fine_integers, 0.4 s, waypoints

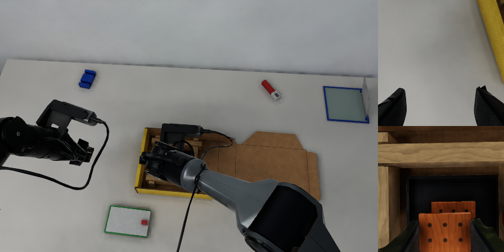R 306 31 42, 34 0 -94, -1 -100 0, 37. L 280 235 160, 31 -20 -93, -33 -94 9, 52. Camera 14 -31 821, 45 3 -89, 6 -100 0
30557,3061,4153,30920,-168,5485,3695,27980,23523,15953,29029,-4756,5189,5212

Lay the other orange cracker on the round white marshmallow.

30807,2611,3953,30900,-405,5450,3364,27968,23516,15948,29093,-4730,5176,5244
